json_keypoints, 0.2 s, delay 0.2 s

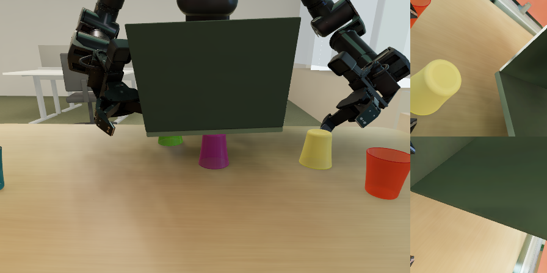R 365 -150 92, 54 58 -61, 73 -68 1, 107. L 319 316 83, 47 -68 -57, -87 -25 -43, 107. Camera 916 3 261, -95 -1 -31, -1 100 1
{"right": {"points": [299.9, -219.9, 165.1, 318.5, -106.9, 92.1, 411.8, -193.6, 92.8]}, "left": {"points": [262.7, 397.0, 150.6, 263.9, 300.1, 55.4, 374.7, 331.5, 110.0]}}

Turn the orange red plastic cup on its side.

{"right": {"points": [297.5, -220.0, 161.5, 315.8, -107.5, 87.4, 408.7, -194.7, 87.5]}, "left": {"points": [294.1, 384.2, 183.1, 304.0, 336.9, 56.1, 397.6, 308.6, 137.8]}}
